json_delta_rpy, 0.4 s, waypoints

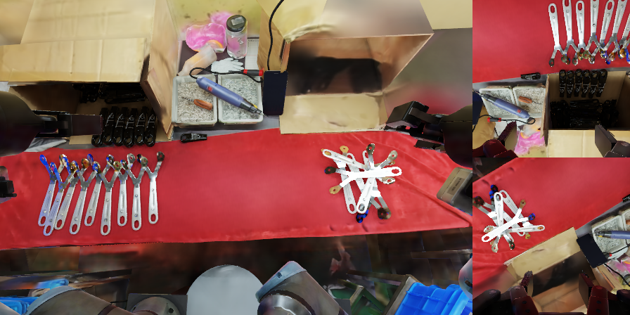R 371 -270 422, 48 2 -88, 36 91 22, 56. L 375 273 429, 49 -3 -87, 2 100 -2, 88. Camera 177 -1 788, 37 2 -93, 2 -100 -1

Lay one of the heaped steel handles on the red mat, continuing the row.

{"right": {"position": {"x": -0.4, "y": 0.3, "z": -0.2}, "rotation": {"roll": 8.9, "pitch": 1.6, "yaw": -16.5}, "grip": 0.47}}
